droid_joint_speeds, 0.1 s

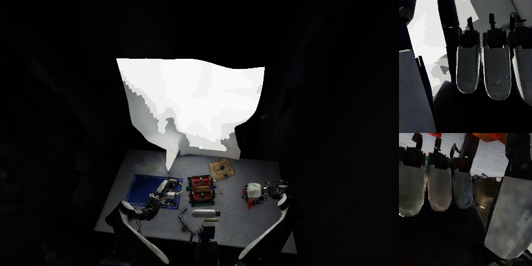R joints -75 -65 106 -49 83 -24, 358 -342 14, -54 24 -81, -44 -90 3, 37, tips 43 103 70, 46 40 77, 26 76 6, 41 75 -7, 54 72 -21. L joints 68 -71 74 -21 -74 -1, 423 122 99, 7 -93 36, 100 7 -1, 28, tips 45 -98 68, 45 -44 70, 25 -71 7, 30 -78 -18, 50 -69 -22. Camera -42 23 1209, 64 -3 -77, -3 -100 1

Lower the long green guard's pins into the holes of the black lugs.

[0.05, 0.11, -0.09, -0.02, 0.00, 0.03, 1.00, 0.000, 0.000, 0.000, 0.000, 0.000, 0.000, 0.000, 0.000, 0.000, 0.000, 0.000, 0.000, 0.000, 0.000, 0.000, 0.02, 0.07, -0.09, 0.03, -0.05, 0.05, 0.64, 0.000, 0.000, 0.000, 0.000, 0.000, 0.000, 0.000, 0.000, 0.000, 0.000, 0.000, 0.000, 0.000, 0.000, 0.000]
